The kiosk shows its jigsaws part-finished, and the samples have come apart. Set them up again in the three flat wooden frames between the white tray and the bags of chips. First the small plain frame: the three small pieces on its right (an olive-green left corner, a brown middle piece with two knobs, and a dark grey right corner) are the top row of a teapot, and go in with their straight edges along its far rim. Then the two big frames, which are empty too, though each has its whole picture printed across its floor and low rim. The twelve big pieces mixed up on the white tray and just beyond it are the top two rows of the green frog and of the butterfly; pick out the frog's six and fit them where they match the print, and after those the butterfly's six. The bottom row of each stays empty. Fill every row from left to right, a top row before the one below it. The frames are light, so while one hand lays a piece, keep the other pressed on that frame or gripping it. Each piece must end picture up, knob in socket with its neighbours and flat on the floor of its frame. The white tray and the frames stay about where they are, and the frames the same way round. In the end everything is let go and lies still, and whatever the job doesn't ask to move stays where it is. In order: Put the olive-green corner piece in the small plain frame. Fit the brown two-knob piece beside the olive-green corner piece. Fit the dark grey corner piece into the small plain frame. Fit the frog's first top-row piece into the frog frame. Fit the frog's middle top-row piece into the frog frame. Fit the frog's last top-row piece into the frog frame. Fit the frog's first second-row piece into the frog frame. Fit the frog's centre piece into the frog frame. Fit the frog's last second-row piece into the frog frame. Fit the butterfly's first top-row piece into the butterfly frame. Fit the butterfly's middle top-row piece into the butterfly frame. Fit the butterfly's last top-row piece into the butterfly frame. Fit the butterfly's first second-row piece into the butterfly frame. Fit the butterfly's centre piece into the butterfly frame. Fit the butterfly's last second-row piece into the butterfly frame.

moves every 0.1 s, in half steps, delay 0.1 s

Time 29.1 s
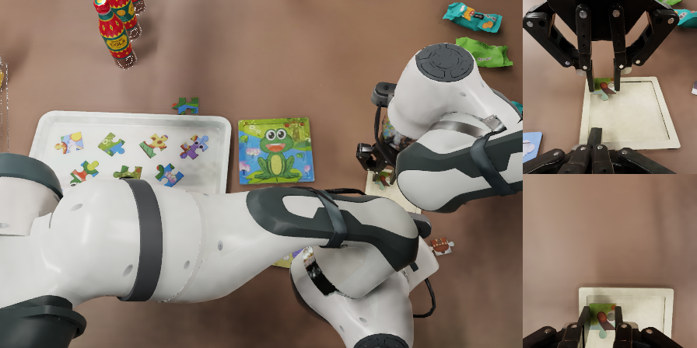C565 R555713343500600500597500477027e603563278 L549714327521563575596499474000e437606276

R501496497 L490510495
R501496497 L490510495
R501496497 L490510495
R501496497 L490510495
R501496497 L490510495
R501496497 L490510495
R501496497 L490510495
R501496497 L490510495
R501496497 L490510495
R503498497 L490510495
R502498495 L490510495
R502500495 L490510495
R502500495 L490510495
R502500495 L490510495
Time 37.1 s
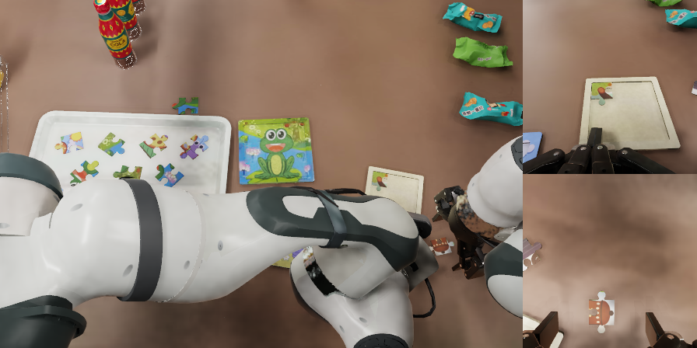C565 R579714309501600500520500402088e613552258 L549714327521563575596499474000e437606276

R495526504 L490510495
R495520509 L490510495
R495516510 L490510495
R496512512 L490510495
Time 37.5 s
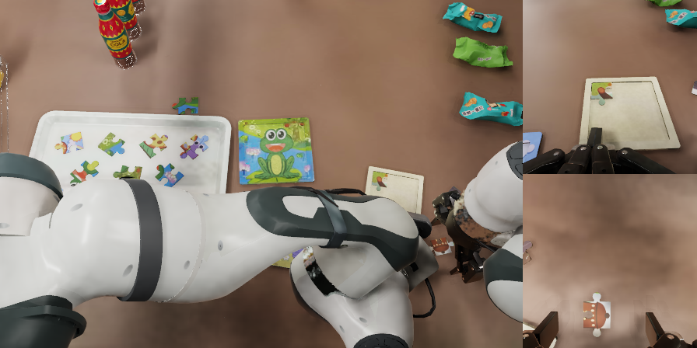C565 R579716308501600500520500402088e612553260 L549714327521563575596499474000e437606276

R496512512 L490510495
R495512510 L490510495
R497510510 L490510495
R498508507 L490510495
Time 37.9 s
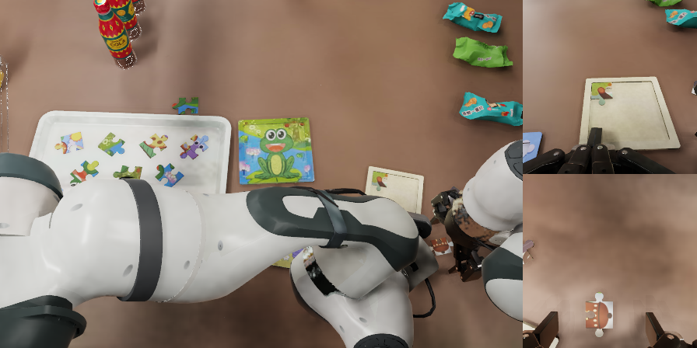C565 R578717309501600500520500402088e612553261 L549714327521563575596499474000e437606276

R500506504 L490510495
L490510495
L490510495
L490510495
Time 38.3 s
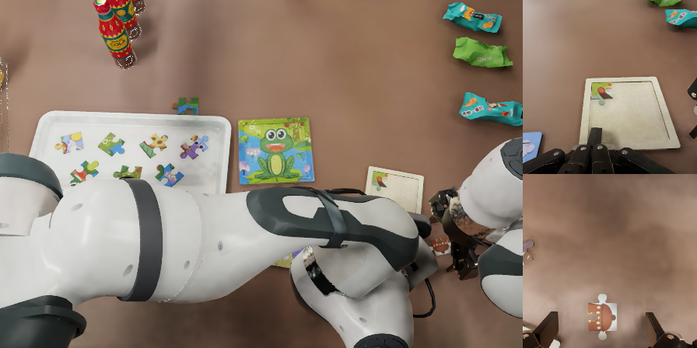C565 R578718310500600499519499402088e611554263 L549714327521563575596499474000e437606276

R502496499 L490510495
R501496497 L490510495
R501496497 L490510495
R501496497 L490510495
R501496497 L490510495
R501496497 L490510495
R501496497 L490510495
R501496497 L490510495
R501496497 L490510495
R501496497 L490510495
R501496497 L490510495
R501498497 L490510495
L490510495
